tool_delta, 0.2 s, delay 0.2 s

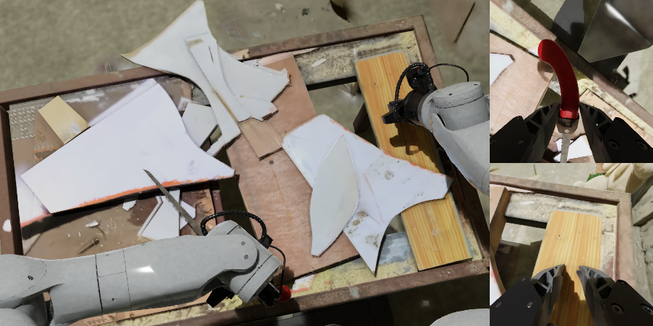R 320 1172 441, -16 89 43, 94 0 35, 25. L -9 1120 95, 0 100 0, -67 0 -74, 29. Camera 1205, 0 97 26, 100 0 0

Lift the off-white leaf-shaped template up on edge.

R494444439492500517553 L430570506500501444484
